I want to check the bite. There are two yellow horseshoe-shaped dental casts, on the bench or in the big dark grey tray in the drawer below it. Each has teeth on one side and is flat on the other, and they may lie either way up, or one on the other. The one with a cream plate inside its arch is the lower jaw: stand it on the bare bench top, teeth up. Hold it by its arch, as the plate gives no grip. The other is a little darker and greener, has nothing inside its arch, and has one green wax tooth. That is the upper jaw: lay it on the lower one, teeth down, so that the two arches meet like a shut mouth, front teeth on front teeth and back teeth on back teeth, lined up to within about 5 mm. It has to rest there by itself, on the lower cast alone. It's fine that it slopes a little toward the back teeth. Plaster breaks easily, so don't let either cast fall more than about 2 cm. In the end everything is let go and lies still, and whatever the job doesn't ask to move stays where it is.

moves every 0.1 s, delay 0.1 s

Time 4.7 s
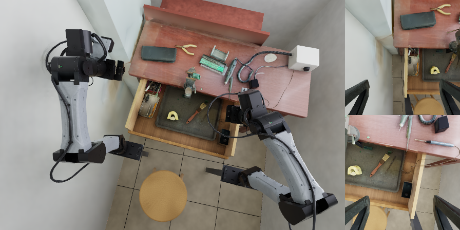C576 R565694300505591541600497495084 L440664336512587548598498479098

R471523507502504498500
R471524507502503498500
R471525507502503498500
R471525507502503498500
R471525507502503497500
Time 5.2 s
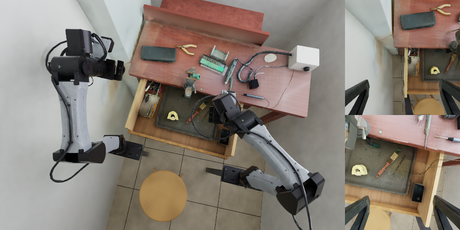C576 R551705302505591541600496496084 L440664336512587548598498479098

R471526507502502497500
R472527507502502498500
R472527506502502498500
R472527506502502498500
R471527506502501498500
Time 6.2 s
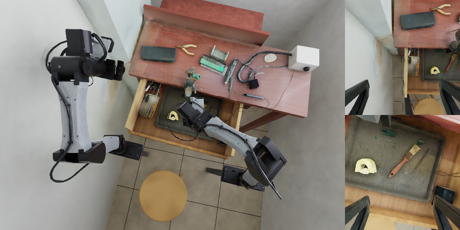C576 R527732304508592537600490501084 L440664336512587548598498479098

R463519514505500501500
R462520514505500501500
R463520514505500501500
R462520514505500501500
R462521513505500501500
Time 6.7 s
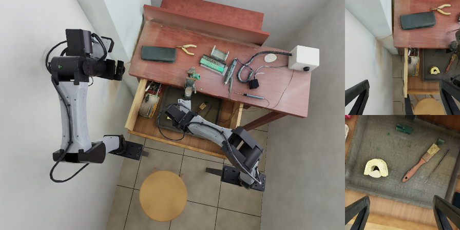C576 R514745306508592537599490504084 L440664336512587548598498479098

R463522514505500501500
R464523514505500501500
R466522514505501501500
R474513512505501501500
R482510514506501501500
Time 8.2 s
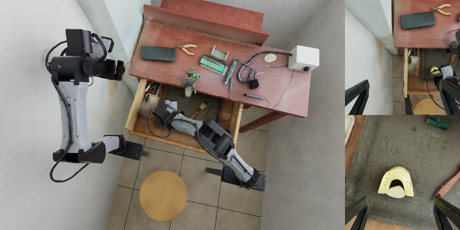C576 R499767312508592538599490505084 L440664336512587548598498479098

R495498513504500501500
R495496512504500501500
R495496511504500500500
R496497510504500500500
R496497510504500500500
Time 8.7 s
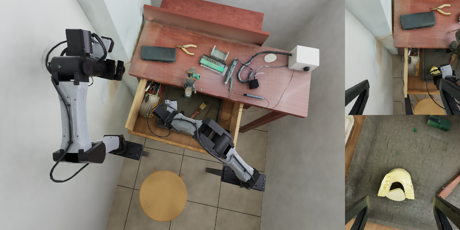C576 R499767313507592539599490505084 L440664336512587548598498479098

R497497509503500500500
R499498507
R499498504
R500500502
hold
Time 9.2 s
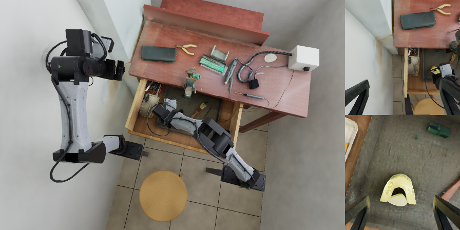C576 R498767316507591541599490505084 L440664336512587548598498479098

hold
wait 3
R499502502501499500500
R499504503503499500500
R501507504503498500500
R504508503503498499500
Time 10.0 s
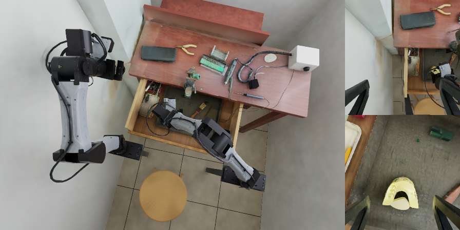C576 R497767317505590544599492506084 L440664336512587548598498479098

R507511501502498497500
R511513498500499496500
R513516495499499496500
R512516494498499496500
R512517493498500496500
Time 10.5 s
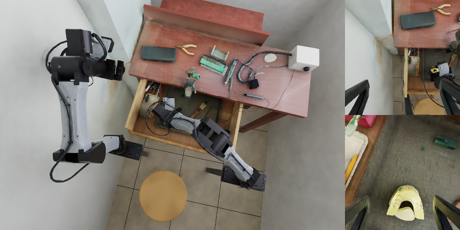C576 R495768320503587548599493507084 L440664336512587548598498479098

R511519493498500496500
R511518494498500497500
R510515494498500497500
R510514493498500497500
R510515493498500497500
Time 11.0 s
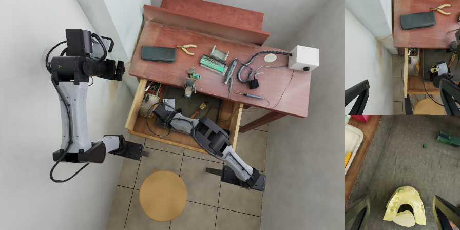C576 R496772320503587548599492508084 L440664336512587548598498479098

R510516493498500497500
R510517493498500497500
R510516493
R510514493
R509511494
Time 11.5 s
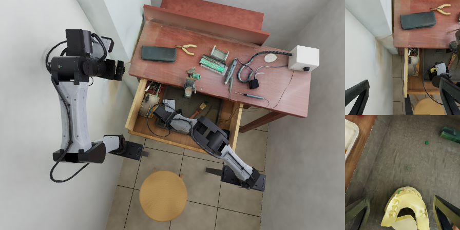C576 R496776320503587549599492508084 L440664336512587548598498479098

R509509494
R508507494
R508506494
R508506494
R508506495
R508506495
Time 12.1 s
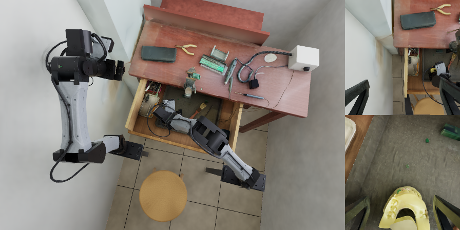C576 R496777320504588548599491508084 L440664336512587548598498479098

R506505496
R504503497
R502501499
hold
hold
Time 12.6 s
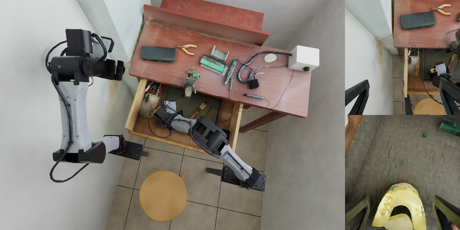C576 R498778319505588547599490508084 L440664336512587548598498479098

hold
R500500500500500500467
R500500500500500500467
R500500500500500500484
R500500500500500500492
R500500500500500500493
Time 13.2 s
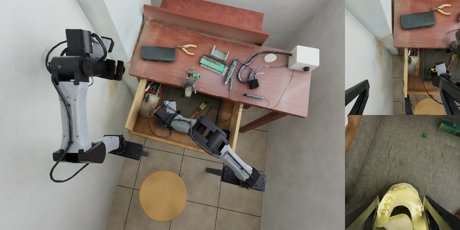C576 R498778319505588547599490508059 L440664336512587548598498479098

R500500500500500500493
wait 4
R500494500 L507502497505505500500
R500487500 L513503493510510499500
R500477499 L520502487515515499500
R499467499 L524498484517519498500
R497454496500502506490 L527498483518521497500
R491442494501503511490 L527501485517521497500
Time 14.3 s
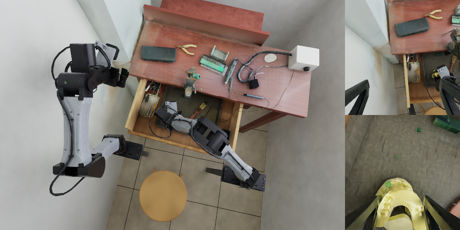C576 R501777316509589545599486508059 L444667334518578560595502468098

R488448497502503512490 L521501488511516498500
R486450491501505516490 L521500488511516498500
R489455481498507518490 L523500490513517498500
R490462481498506517490 L520500489511515498500
R484456481498507520490 L521499487512516498500
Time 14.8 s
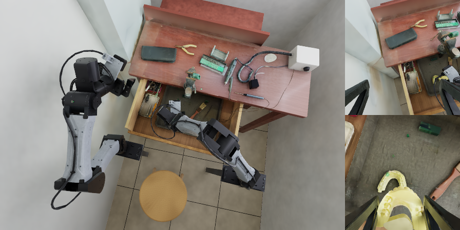C576 R503763313503590544600495503059 L451669330531567568587508452098

R483452477498507522490 L523499488513517498500
R484458478498506519490 L520500488511515498500
R483455478498506520490 L521499487512516498500
R484454475497506522490 L523500487514517498500
R486460478497505519490 L520500488511515498500
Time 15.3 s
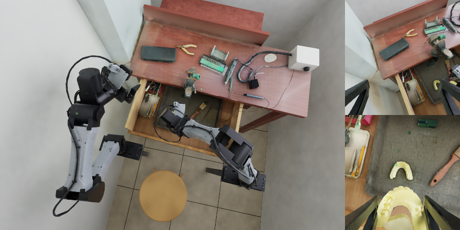C576 R502752305492590542599512494059 L457670327543555571579516440098

R485456478497505521490 L521500486511516498500
R487454475496506522490 L523499486514518498500
R489462478496504518490 L520501487511516499500
R487457478496505520490 L521501486512517499500
R489456475496505522490 L523500485515518498500
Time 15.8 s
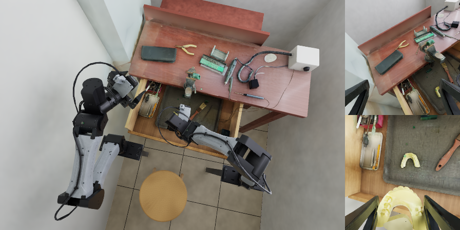C576 R502739298478589541595529486059 L463671324556542571568526431098

R490464478496504518490 L519500486511515499500
R489459479496504520490 L520501484511516499500
R491458477495504521490 L522499485515518498500
R493453474494504524490 L525502481517520498500
R492448475495504526490 L527504479517521499500
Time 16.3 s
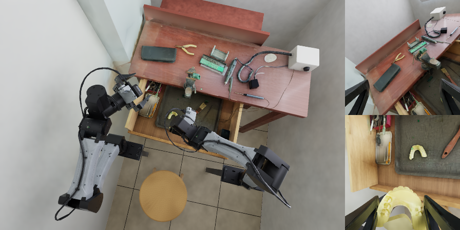C576 R503728292465585540586546478059 L470672321569528567556538426098

R494451477494503527490 L527504479517522499500
R496454478493502526490 L526504479517522499500
R498457480492501525490 L525504478517522499500
R499457484492501525490 L525505477517522499500
R502458489492501526490 L524505477517522499500
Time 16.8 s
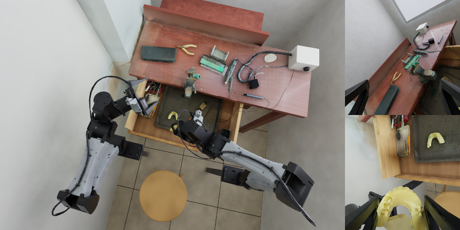C576 R503712286444573539569567472059 L480673316584512553538556426098

R504460491492500525490 L524506478516521500500
R506462494492498525490 L524509479515521501500
R506463496493496525490 L524510480515521501500
R507464499493495525490 L523510480516521500500
R508466500493493525490 L523511480516521500500
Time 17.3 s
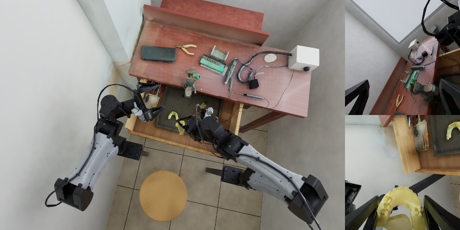C576 R508700288428557539545582465059 L489674310595500532522573436098

R509467504493491525490 L522512479515521501500
R510468506493489524490 L522512479515520501500
R511470508494486523490 L521510479516520501500
R510475508494485521490 L519510481515518501500
R505482501494485516490 L514508484512515501500
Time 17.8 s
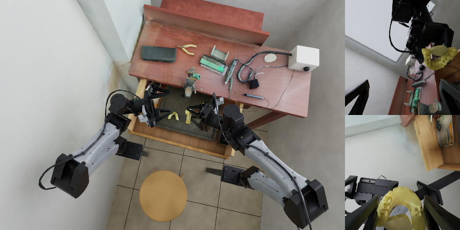C576 R515690299414535537520590462059 L498677304600494507508586450098

R502483497495485514490 L515504488509511500500
R500480497497486512490 L517500490507508499500
R501480499498488511490 L518497493506506499500
R500478499500489510490 L516494497505503499500
R499474500502491509490 L514490501506501498500
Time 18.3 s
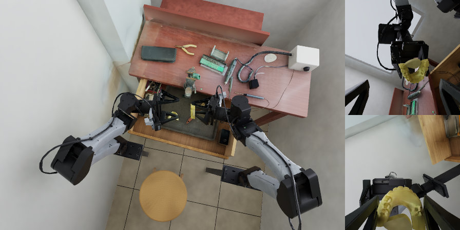C576 R519690303408526528512589456059 L505682299600497493499589454098

R498474500502491508490 L512489503506500498500
R498474501503492507490 L511489504505500498500
R498474501503493507490 L511489504505500497500
R499475501503493507490 L511489503505500497500
R498475500503493507490 L509490503504500498500
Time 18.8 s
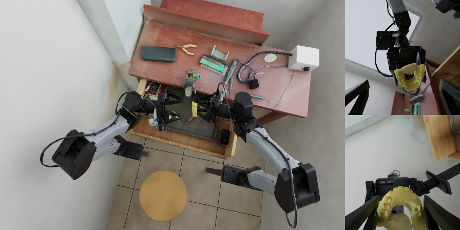C576 R521689306405522524509589455059 L509682299600497491499590457098

R497476499503494506490 L506489503504500498500
R496477497503494505490 L504489503503499498500
R496478497503495504490 L504491503503499498500
R496478497504495504490 L503491503503500498500
R496478498504495504490 L503491503502500498500
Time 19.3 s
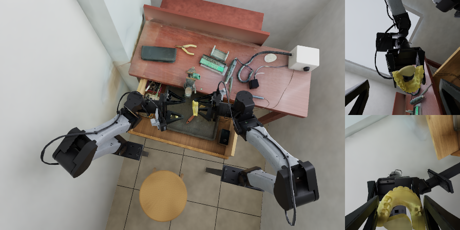C576 R521688306405519523507589455059 L511682299600497491499591458098

R497482497503496503490 L502492502
R498489497502497502490 L501494501
R499494498 L501497500
R500496499
R500496500
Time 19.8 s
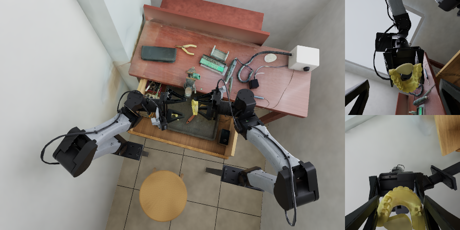C576 R520684306403516519506590457059 L511680300599495490500592460098

R500497500
R501498500
hold
hold
hold
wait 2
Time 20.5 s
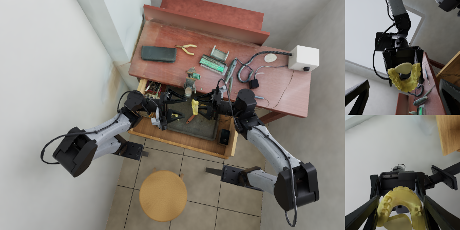C576 R520683305403515519506590458058 L511680300599495491501591460098

hold
L507501501500499501500
L515502501499499502500
L513502502
L512503504500497501500
L512503504500497501500
L513503504
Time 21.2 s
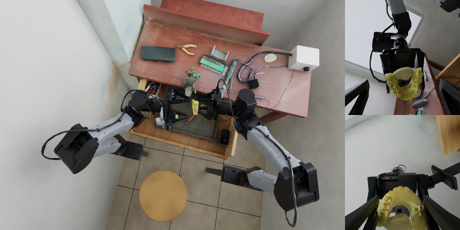C576 R520683305403515519506591458058 L516680299599496490499590457098

L509501504
L507501504
L507501503
L508501502
L509501502
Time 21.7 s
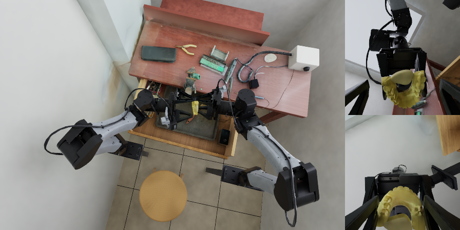C576 R520683305403515519506591458058 L520681300600497492499590456098

L509500502
L506501502
L503500501
hold
hold
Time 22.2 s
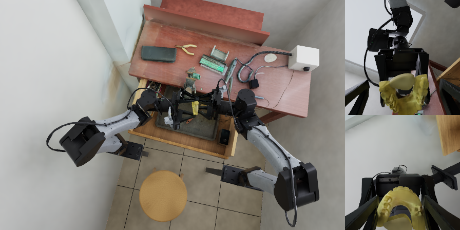C576 R520683305403515519506591458058 L523681301600497492499590456098

hold
hold
L500501500502500500460
L500501500501500500460
L500501500500500500479
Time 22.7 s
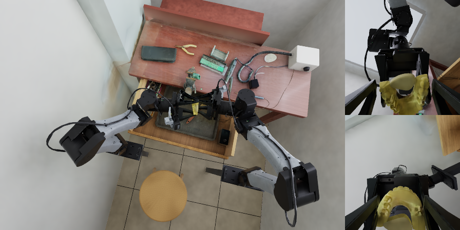C576 R520683306403515519506591458058 L523681301600497492499591458071

L499500500500500500494
L499501501500500500494
L499501501500500500494
L500501500500500500504
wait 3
R499501500499500500540
R499501500499500500540
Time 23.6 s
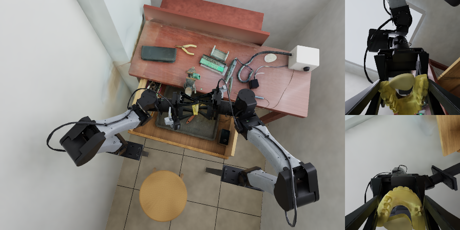C576 R520683306403515519506591459066 L523681301600497492499591458063

R499501500499500500524
hold
hold
hold
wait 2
R506501500 L493502503498498501500
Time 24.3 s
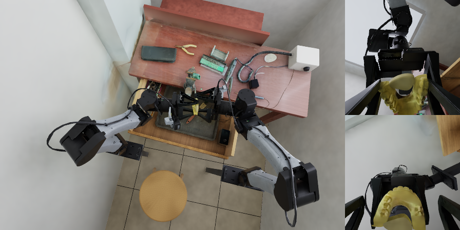C576 R520683306403515519506591458097 L523681301600497492499591458063

R511500500 L486504506496496502500
R519501499501500499500 L482509513490491504500
R524501496502499498500 L481510519487486504500
R522502488505497493500 L483512524484483505500
R519504481507495488500 L484514528482481505500
